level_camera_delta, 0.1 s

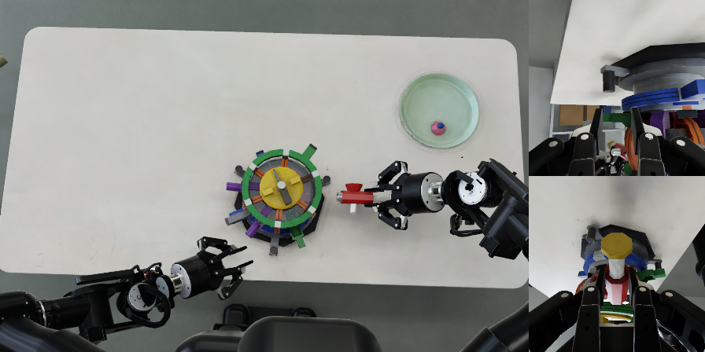R 221 1188 210, -56 83 8, -4 7 -100, 27. L -44 1265 95, 75 57 34, -39 -3 92, 30. Camera 1358, 0 98 21, 100 0 0

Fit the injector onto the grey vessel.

R501515498493506494473 L529517503497500500501
